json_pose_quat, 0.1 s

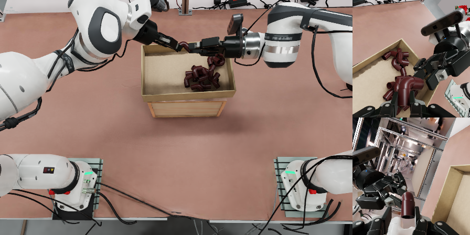R 418 -10 409, 3 100 -5, 31 -6 -95, 40. L 424 45 411, 8 -71 -70, -62 -59 52, 22. Camera -55 34 1047, 32 2 -95, -1 -100 -2
{"right": {"position": [0.418, -0.010, 0.409], "rotation": [0.679, -0.717, -0.103, -0.116], "gripper": 0.040}, "left": {"position": [0.424, 0.045, 0.411], "rotation": [0.349, 0.876, -0.289, 0.163], "gripper": 0.022}}

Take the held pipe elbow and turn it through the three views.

{"right": {"position": [0.424, -0.004, 0.403], "rotation": [0.683, -0.714, -0.100, -0.113], "gripper": 0.041}, "left": {"gripper": 0.000}}
